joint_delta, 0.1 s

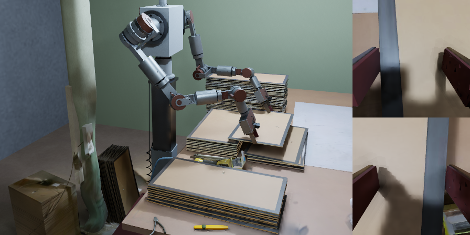R joints 130 -93 -116 -58 11 70 29, 576 -122 135, 41 12 -90, -5 -99 -15, 60. L joints -102 -85 101 -81 -18 57 3, 631 399 132, 54 -24 -81, -21 -97 15, 59. Torso joints 420. Base. Camera 677 -1999 925, -27 90 -34, 96 29 0

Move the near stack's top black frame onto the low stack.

R510499502517503492495496 L487498502517499494502497 B500500500
